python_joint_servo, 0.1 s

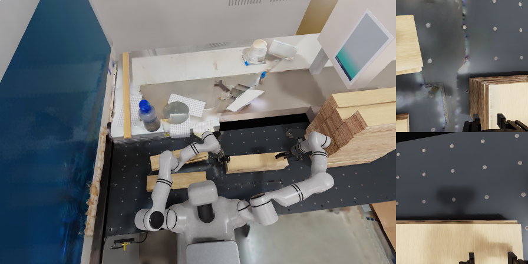R joints 19 43 -104 -53 -73 -88 159, 301 -500 123, 15 19 -97, -2 -98 -19, 51. L joints -101 -110 111 51 103 88 -247, 312 -152 123, -1 -30 -95, -3 -95 30, 32. Camera -109 29 1288, 49 -3 -87, -11 -99 -2
right.servo_j([0.327, 0.752, -1.818, -0.924, -1.279, -1.529, 2.776])
right.gripper.move(0.051)
left.servo_j([-1.771, -1.916, 1.931, 0.893, 1.800, 1.532, -4.307])
left.gripper.move(0.032)

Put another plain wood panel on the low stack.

right.servo_j([0.233, 0.707, -1.782, -1.184, -1.253, -1.457, 2.945])
right.gripper.move(0.050)
left.servo_j([-1.627, -1.841, 1.945, 1.118, 1.801, 1.586, -4.369])
left.gripper.move(0.031)
